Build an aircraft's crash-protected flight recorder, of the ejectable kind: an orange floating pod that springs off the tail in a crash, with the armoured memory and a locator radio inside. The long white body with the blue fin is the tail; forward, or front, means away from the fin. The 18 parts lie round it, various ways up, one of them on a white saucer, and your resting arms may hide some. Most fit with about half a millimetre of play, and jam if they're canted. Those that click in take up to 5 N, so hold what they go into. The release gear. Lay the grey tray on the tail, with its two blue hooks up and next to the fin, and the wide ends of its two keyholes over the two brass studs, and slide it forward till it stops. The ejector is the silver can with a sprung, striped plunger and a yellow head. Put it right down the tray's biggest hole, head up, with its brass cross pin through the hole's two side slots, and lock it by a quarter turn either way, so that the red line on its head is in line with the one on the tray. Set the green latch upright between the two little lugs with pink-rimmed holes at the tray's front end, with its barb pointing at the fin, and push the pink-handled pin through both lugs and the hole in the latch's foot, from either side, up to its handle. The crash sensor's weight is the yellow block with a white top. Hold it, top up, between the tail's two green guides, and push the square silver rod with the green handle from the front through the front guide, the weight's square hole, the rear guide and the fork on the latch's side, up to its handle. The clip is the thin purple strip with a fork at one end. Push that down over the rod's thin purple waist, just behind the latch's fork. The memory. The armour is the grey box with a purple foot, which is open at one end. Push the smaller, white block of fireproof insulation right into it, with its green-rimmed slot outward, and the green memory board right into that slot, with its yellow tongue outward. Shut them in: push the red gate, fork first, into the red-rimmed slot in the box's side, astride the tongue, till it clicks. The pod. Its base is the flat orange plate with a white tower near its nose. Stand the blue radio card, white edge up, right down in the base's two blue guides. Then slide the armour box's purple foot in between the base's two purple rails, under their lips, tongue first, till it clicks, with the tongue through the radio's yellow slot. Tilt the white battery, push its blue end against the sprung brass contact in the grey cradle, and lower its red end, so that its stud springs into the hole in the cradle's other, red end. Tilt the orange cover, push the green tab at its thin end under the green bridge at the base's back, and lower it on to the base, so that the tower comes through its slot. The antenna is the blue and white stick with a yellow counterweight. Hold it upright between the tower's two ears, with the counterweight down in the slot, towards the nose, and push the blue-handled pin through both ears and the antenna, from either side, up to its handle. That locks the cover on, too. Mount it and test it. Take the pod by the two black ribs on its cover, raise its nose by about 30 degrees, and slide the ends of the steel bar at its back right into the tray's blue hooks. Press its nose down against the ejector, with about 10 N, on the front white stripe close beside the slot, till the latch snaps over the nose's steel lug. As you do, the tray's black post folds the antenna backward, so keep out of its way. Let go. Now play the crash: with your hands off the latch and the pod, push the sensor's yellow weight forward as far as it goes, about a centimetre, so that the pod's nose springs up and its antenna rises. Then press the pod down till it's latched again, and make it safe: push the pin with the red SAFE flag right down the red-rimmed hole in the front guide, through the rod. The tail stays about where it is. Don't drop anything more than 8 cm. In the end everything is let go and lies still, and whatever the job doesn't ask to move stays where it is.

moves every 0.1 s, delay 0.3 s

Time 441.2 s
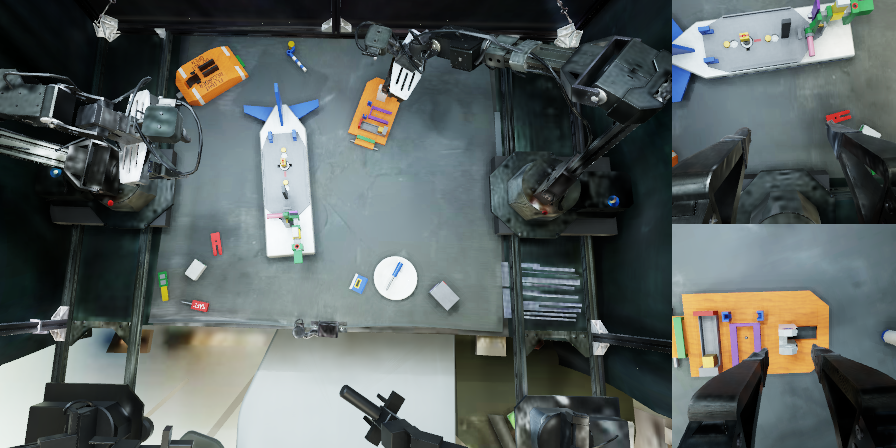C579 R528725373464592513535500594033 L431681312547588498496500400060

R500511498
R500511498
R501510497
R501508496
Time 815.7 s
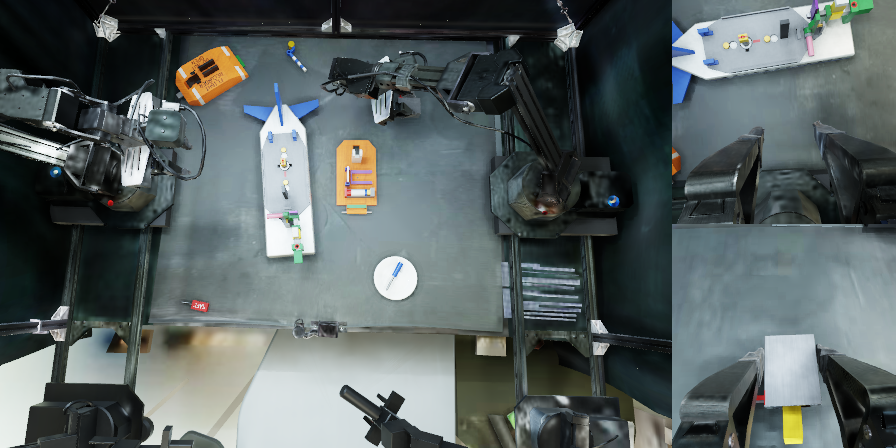C579 R547731363581558496497497400040 L432681311546589499495501400039

R497494504503501501490
R497494504503500501490
R497494504503500501490
R497494504503500501490
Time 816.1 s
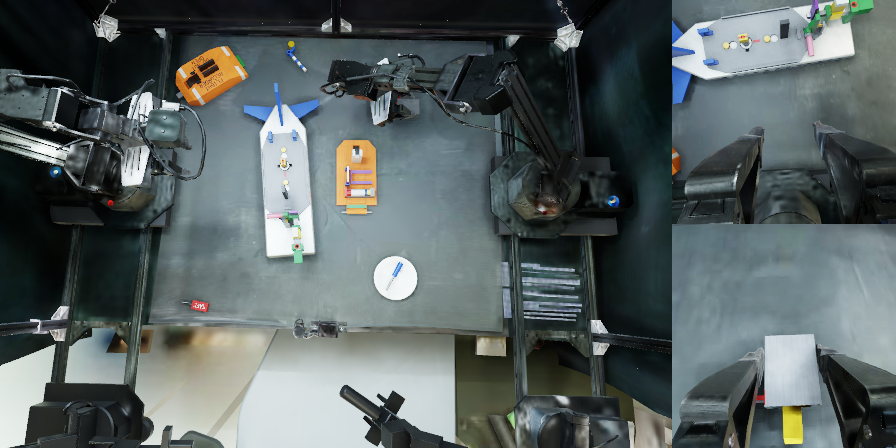C579 R546733363582558496497498400040 L432681311546589499495501400039

R497494504
R497494504
R497494503
R498495502
R498495502
R498495502
R498495501
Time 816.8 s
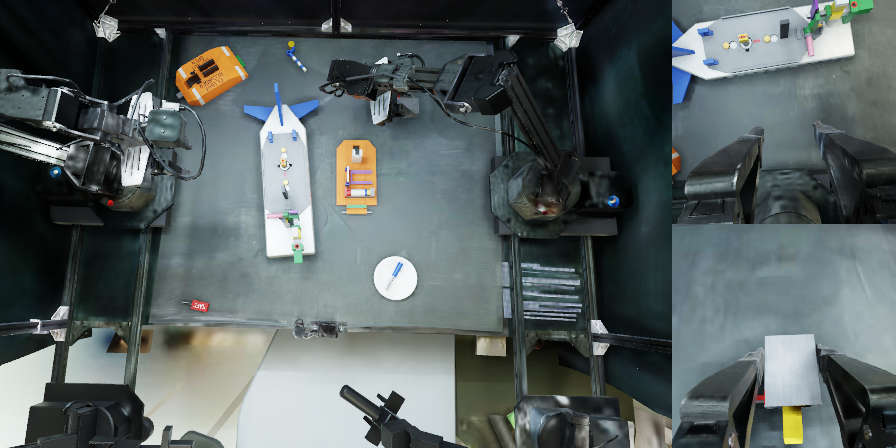C579 R546733364582558497497500400040 L432681311546589499495501400039

R498495501
R498495501
R498495501
R498496502
R498496502
R499497501
R499497501
R499497500
R499497501
R500497501
R499497501
R499497501
R499499501
R500501500
R500504500499500501490
R500506501
R500509500499499502490
R501508500
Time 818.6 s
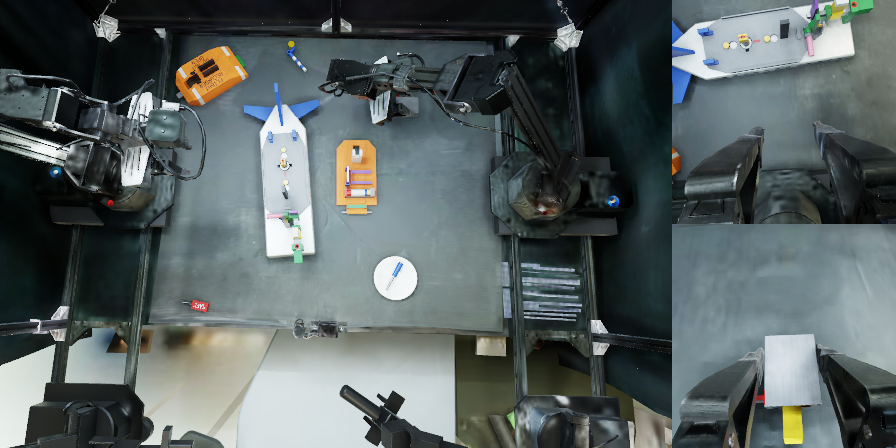C579 R546733364581558498497500400040 L432681311546589499495501400039

R503507499
R504506498
R504505498
R504504498
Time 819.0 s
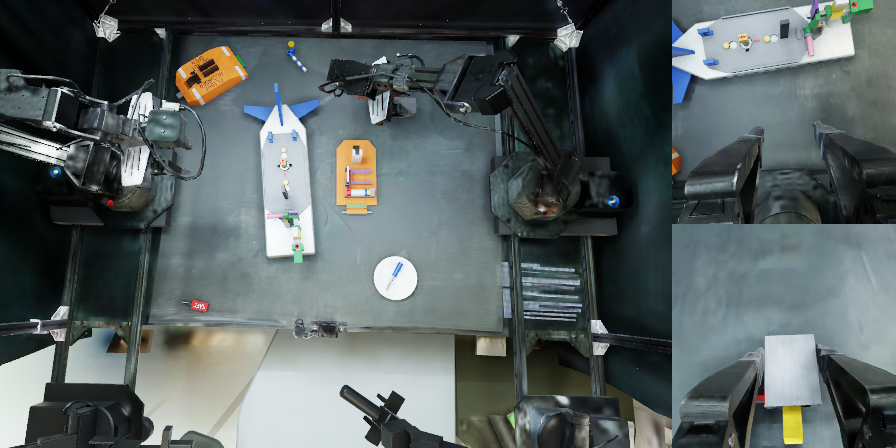C579 R545734365580561499498501400040 L432681311546589499495501400039

R504504498
R504504498
R504504498
R503503499
R502502499
R502502500
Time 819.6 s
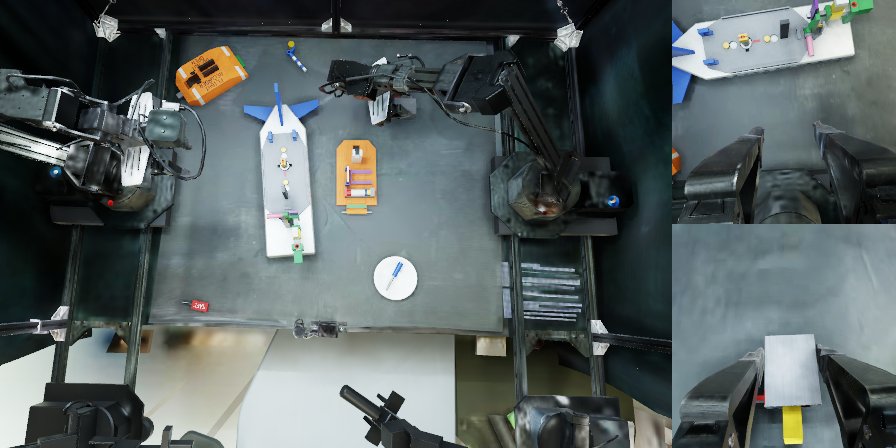C579 R545735364580560498498500400040 L432681311546589499495501400039

R502502500
R502501500
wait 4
R501503500
R500505500
R500507500
R500506500
R500500500
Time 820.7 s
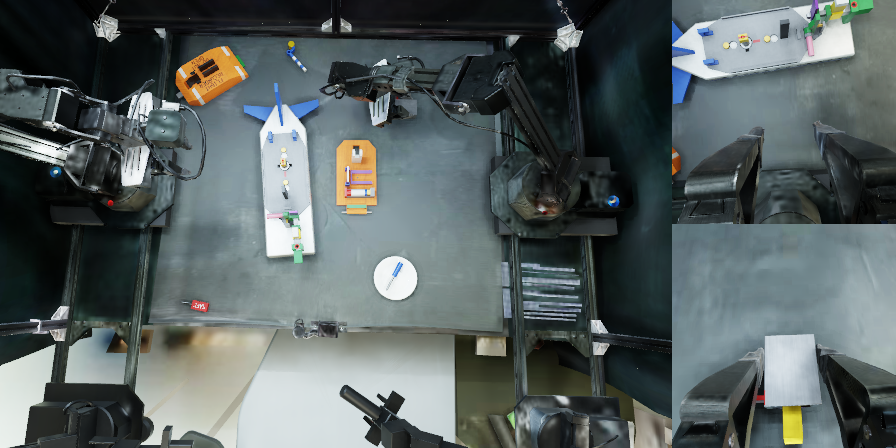C579 R545736364580560498498500400040 L432681311546589499495501400039

R500500500
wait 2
R500501500500500500520
R500501500500500500520
R500501501500500500517
hold
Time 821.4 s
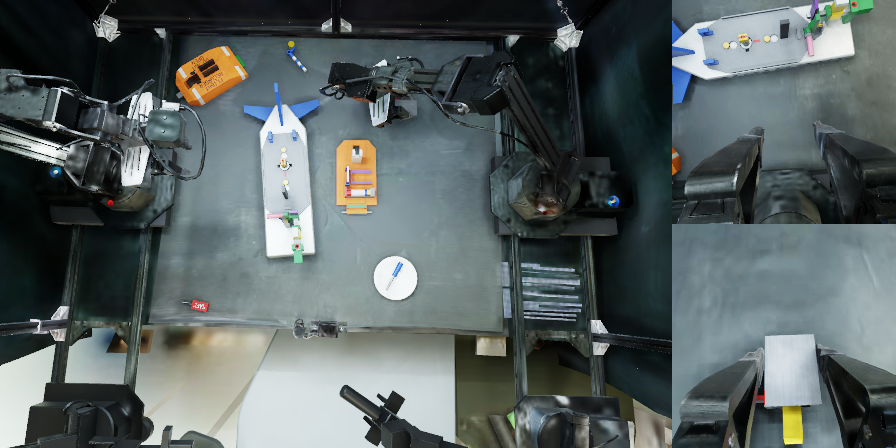C579 R546736364580560498498500400040 L432681311546589499495501400039

hold
hold
hold
R498499500
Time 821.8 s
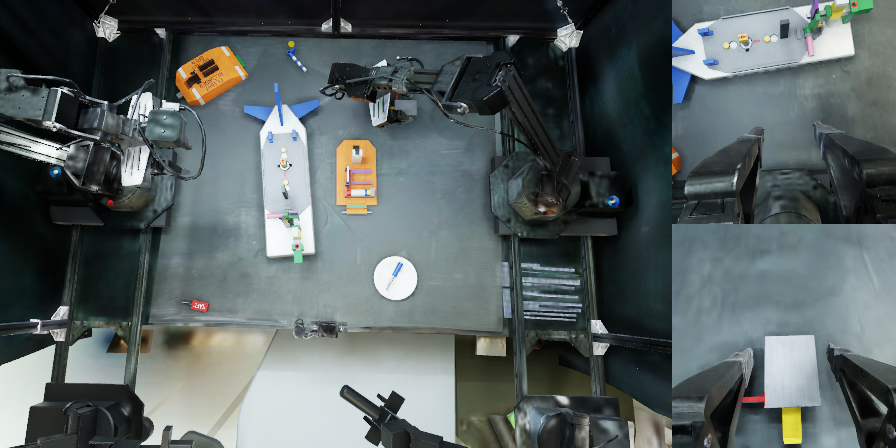C579 R546736364580559498498500400058 L432681311546589499495501400039

R496497500
R490492501
R483487502
R480481500496500507500
R481478499493500512500
R488476499489501521500
R494472501486502530500
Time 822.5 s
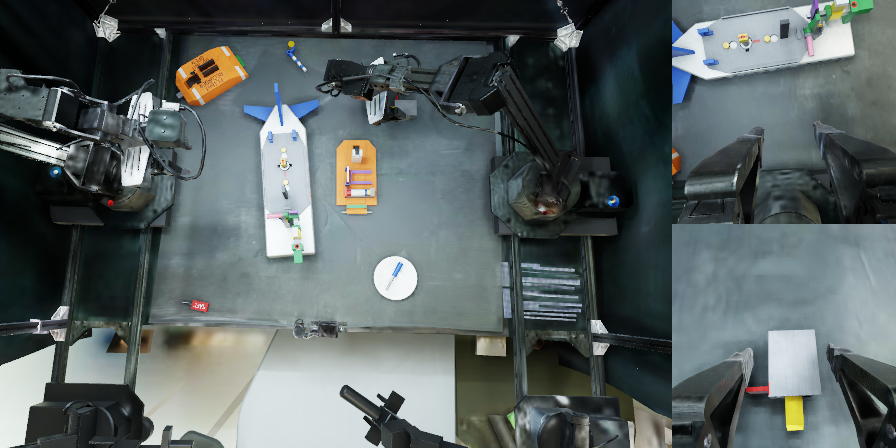C579 R543734365580559497497499400058 L432681311546589499495501400039

R501474502486503535500
R504478502488504536500
R503483500491505537500
R502486499494506538500
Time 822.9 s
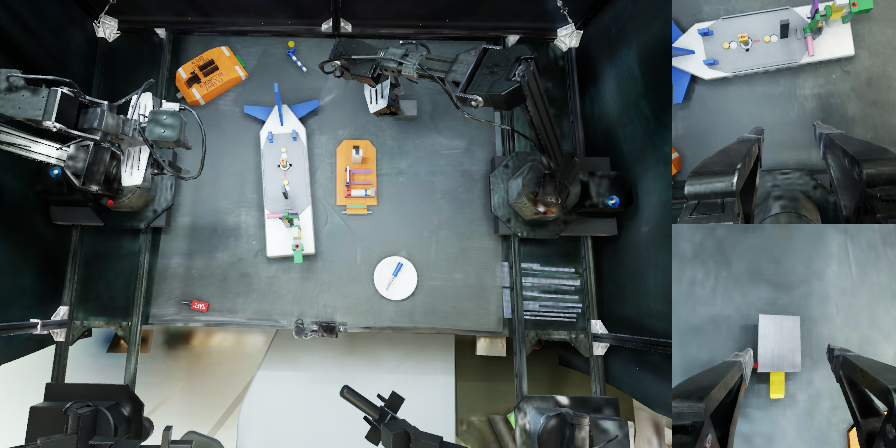C579 R540729363564576487501482402058 L432681311546589499495501400039

R502489500499507538500
R501491502503509538500
R502495503509511536500
R503499504512513535500
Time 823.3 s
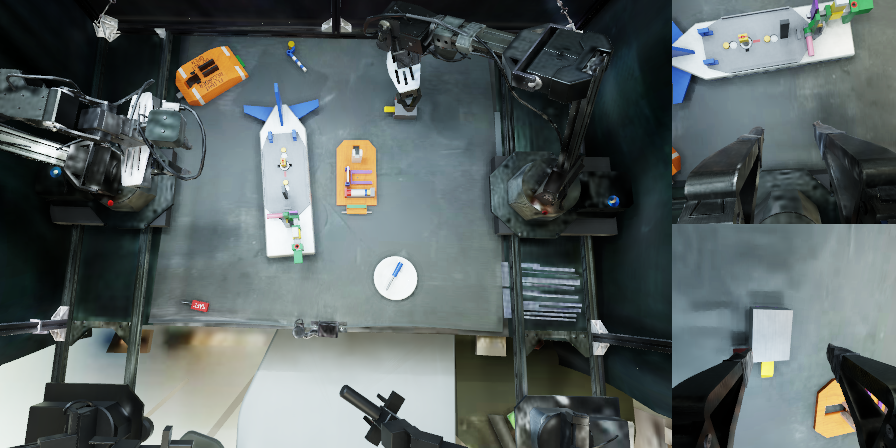C579 R541725363524594474507472404058 L432681311546589499495501400039

R505503504515513530500
R508506505516514524500
R507506503512511515500
R504504503508508509500
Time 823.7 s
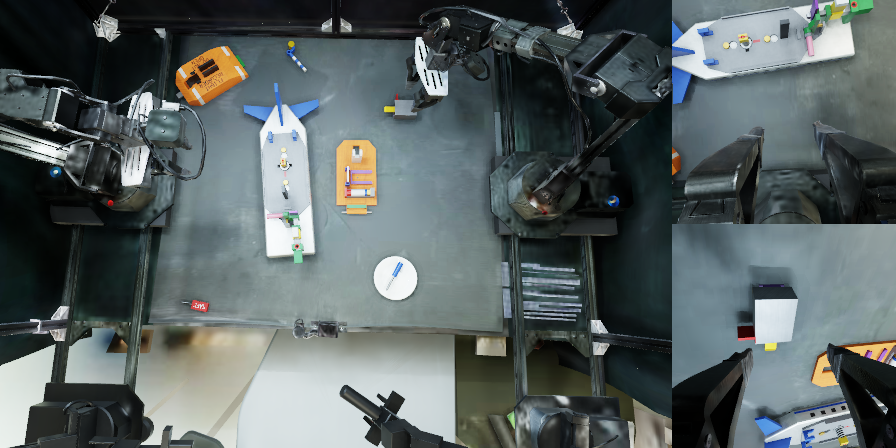C579 R543724363480597484507485401058 L432681311546589499495501400039

R502502502504505504500
R501500502502503502500
hold
hold
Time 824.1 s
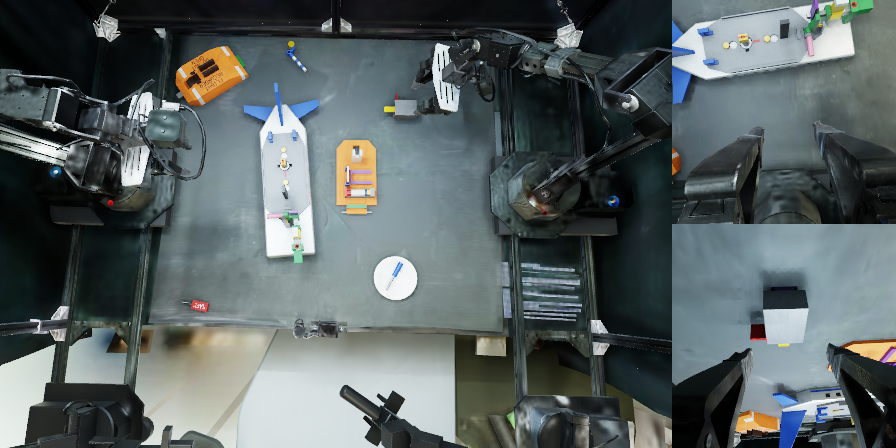C579 R545726364463593499498499400058 L432681311546589499495501400039

hold
hold
R499500502
hold
hold
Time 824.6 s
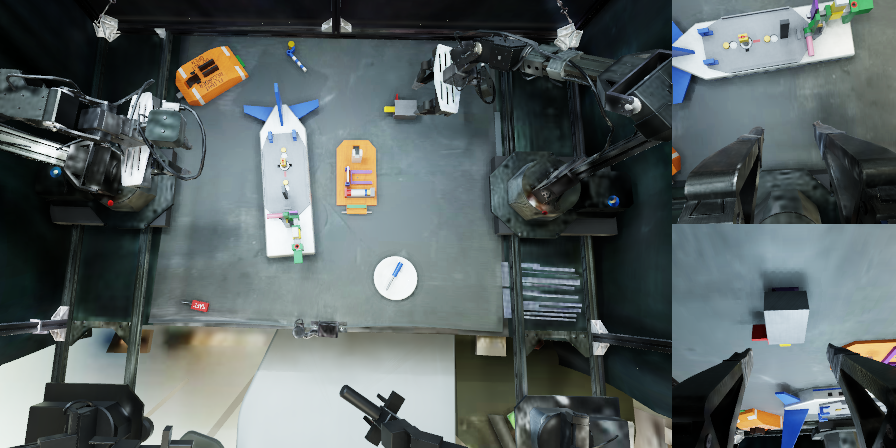C579 R545726364462593501497500400058 L432681311546589499495501400039

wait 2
R500504500
R499507500
R498515500
R497520499
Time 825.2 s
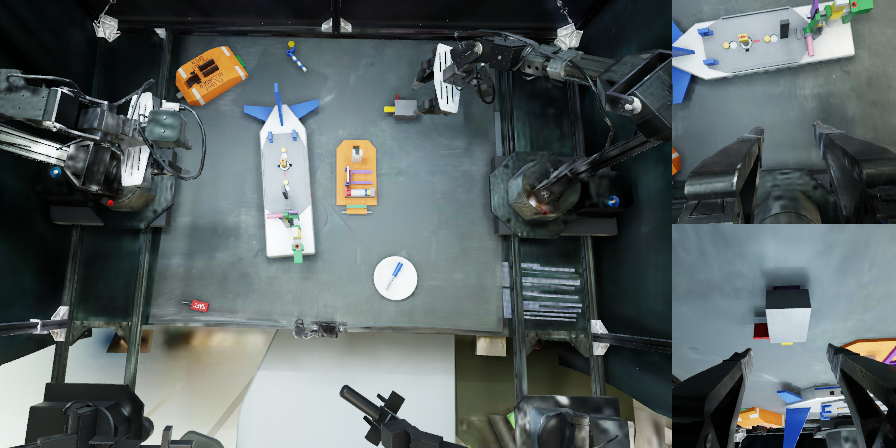C579 R545726364462592502496500400058 L432681311546589499495501400039

R496520498
R497518497
R497516496
R497514496
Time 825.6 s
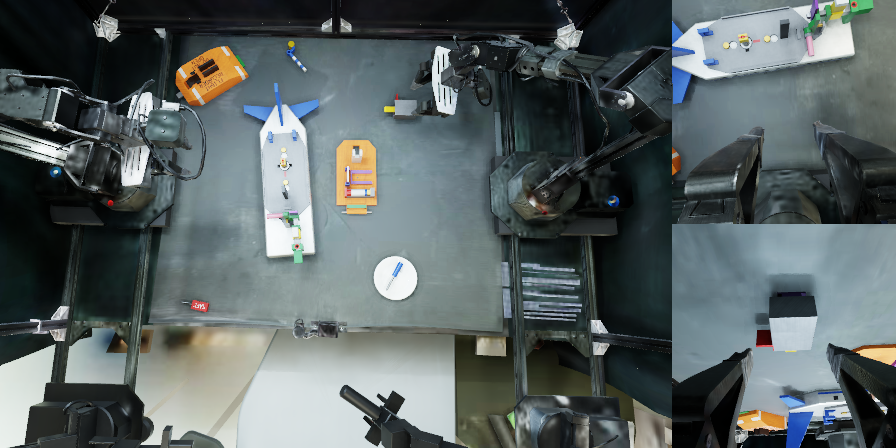C579 R545730365461592503496501400058 L432681311546589499495501400039

R497513496499500499500
R497512496
R497510495
R498510496
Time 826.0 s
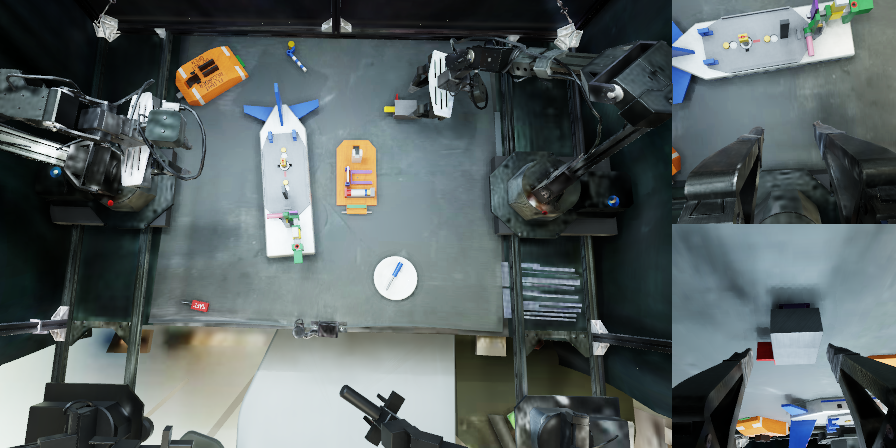C579 R544734365461592503495501400058 L432681311546589499495501400039

R498509496
R499507496
R499506495
R499504495
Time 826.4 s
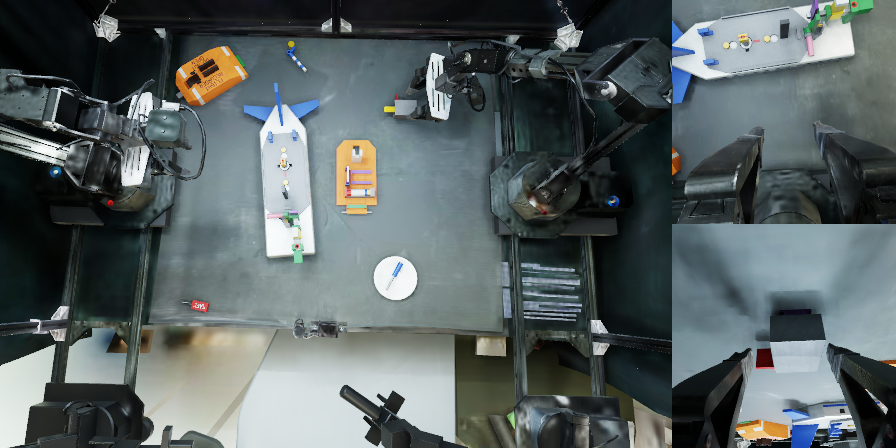C579 R543736366461592503494501400058 L432681311546589499495501400039

R499504495
R499504495
R499504495
R499504495
R500504495
R500503496
R499503496
R499503496
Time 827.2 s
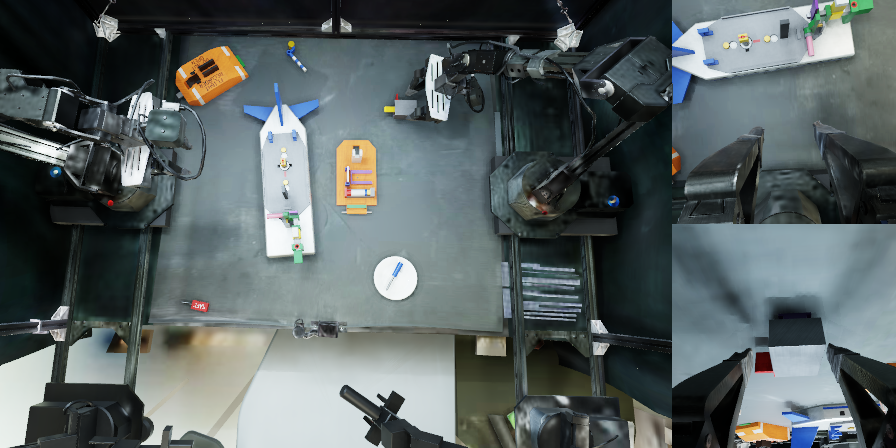C579 R543737365461592503494501400058 L432681311546589499495501400039

R500503497
R500503497
R500503497
R500503497
R500503497
R500503497
R500503497
R499501498
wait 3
R500501500499500500460
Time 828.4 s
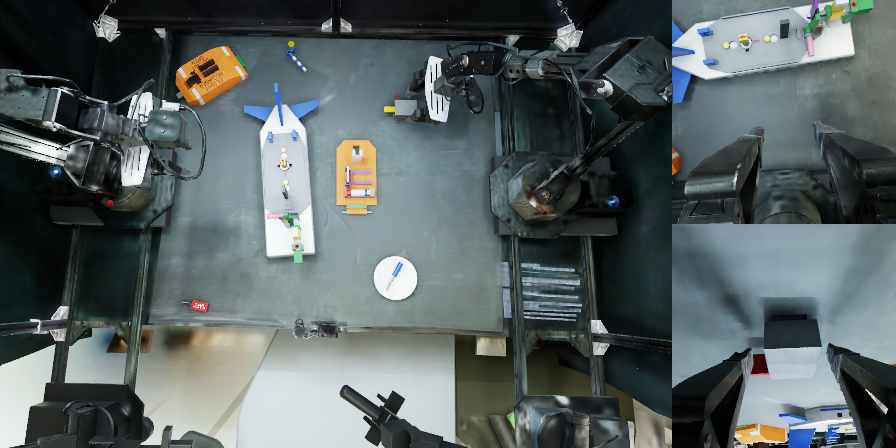C579 R543738364462592502495500400058 L432681311546589499495501400039

R500501500499500500460
R500500500500500500460
R500500501500500500461
R500499501500500500461
R500500501500500500461
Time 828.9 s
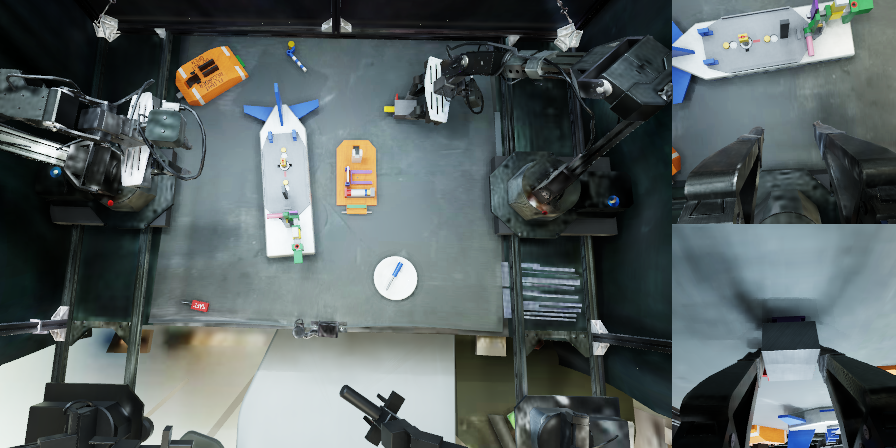C579 R543738364462592501495500400040 L432681311546589499495501400039

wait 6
R500497501 L507504501501499499500
R500494501 L514508502502499497500
R499481499 L532519503504499494500
R498470498 L546527504506500490500
R491464487502501501490 L555532505506501488500
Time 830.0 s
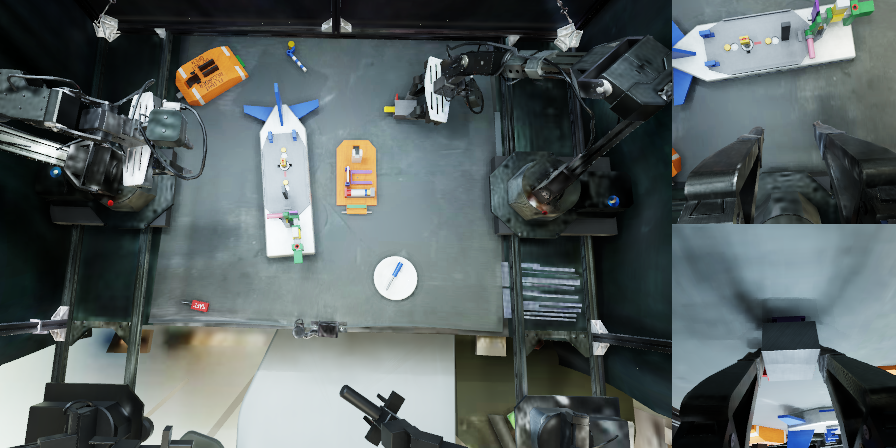C579 R543738364462593501496499400040 L433681311547588500496502400039

R486466475502501500490 L559534505506501487500
R480476455 L560535507505501487500
R480486442503499500490 L560536509504501487500
R480493435503498501490 L559535513502501488495
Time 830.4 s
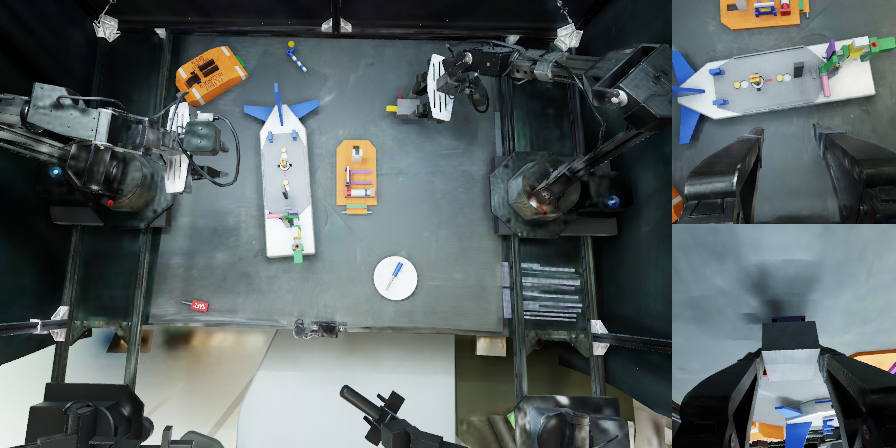C579 R543731361464593500494497400040 L450690313557582505497508400039

R481495433502497502490 L557535514500502489495
R483497438502496503490 L556535518498502489500
R485499443501496504490 L557532520496502489500
R489505461501497504490 L558527524495502488500
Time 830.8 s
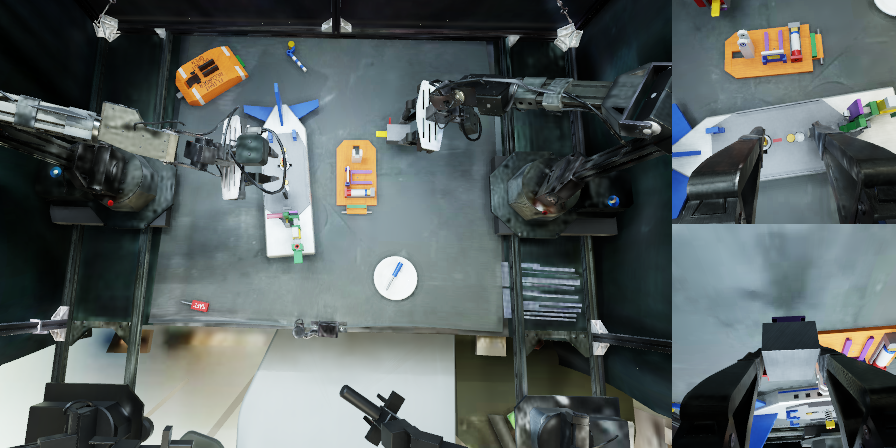C579 R536727341465594501494499400040 L471704315568573507498512401036

R494510478501499503490 L559523528495501488500
R497510492 L555517531495498488500
R500508498 L551513531495498489500
R501505499 L537504524497499491500
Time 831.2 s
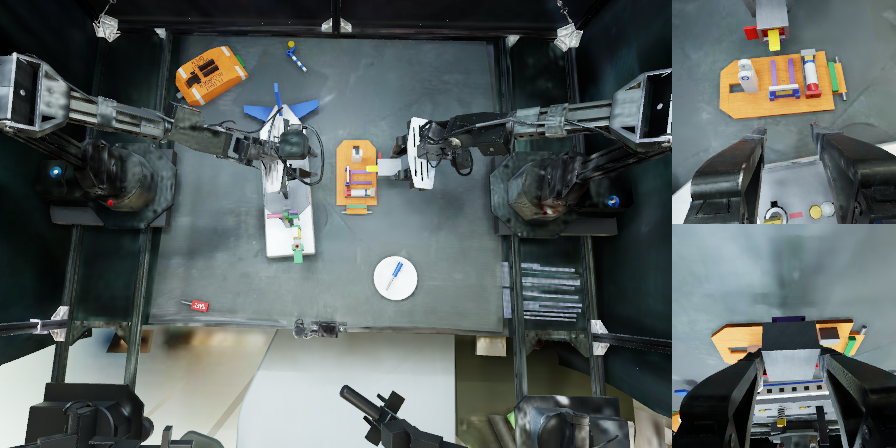C579 R531729323462593501498500400040 L491719322575566502496507400035

R501502499 L524497516498500493500
L513491508499500495500
L507488504500500496500
L505487503500500496500
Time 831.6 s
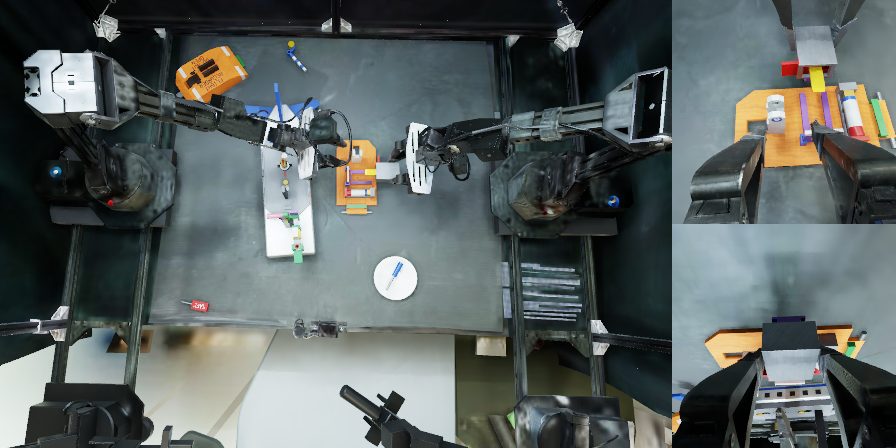C579 R530731322462592501497500400040 L505727330580560499498501400035

L504486502500500496500
L504487503500499497500
L503488504500499497500
L504487504501499497500
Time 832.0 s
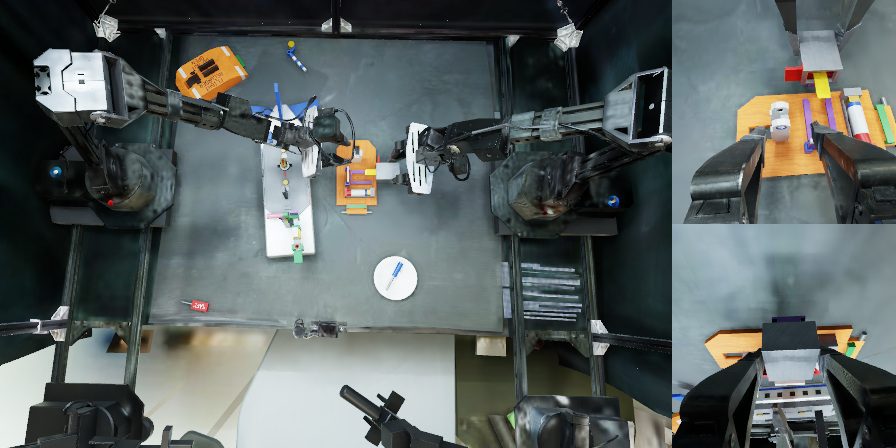C579 R530731322462592501497500400040 L507728331581559498497501400035

L504487504501499497500
L504487503500499497500
L503487503500499497500
L503487503500499497500
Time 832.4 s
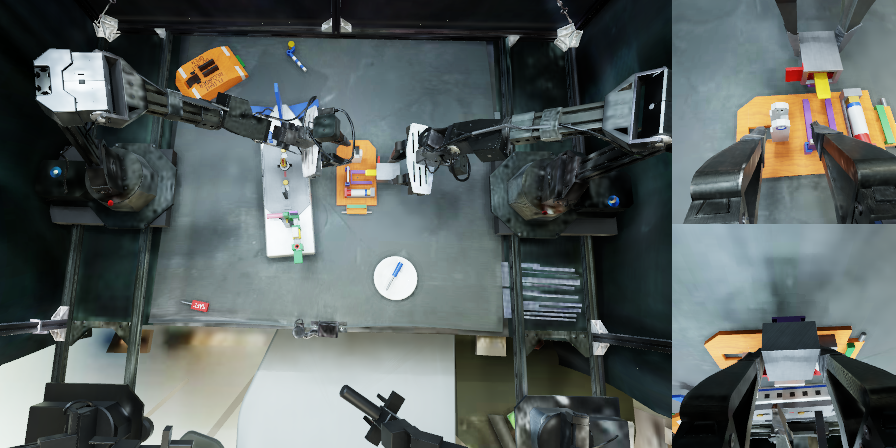C579 R530731322462592501497500400040 L507728331581559498497501400035

L504487503501499497500
L503487503501499497500
L503487502
L503487502
L503487501500500497500
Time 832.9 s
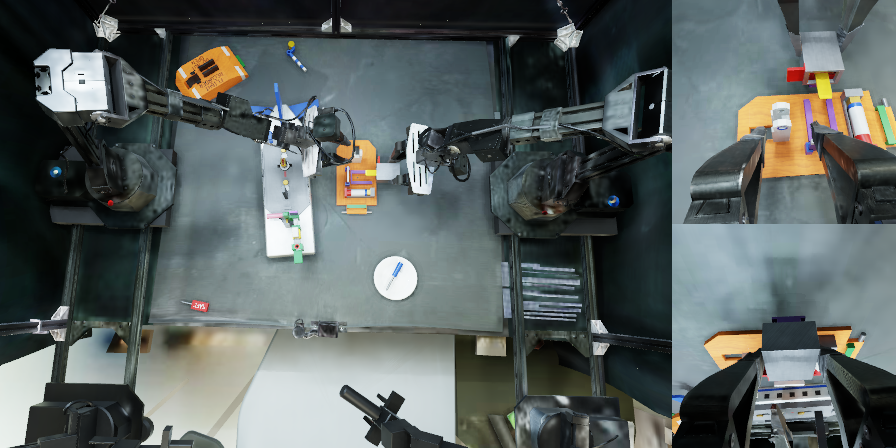C579 R530731321462592501497500400040 L507728331581559499498501400035

L503487501
L503487502
L503487502501500497500
L504486503501499497500
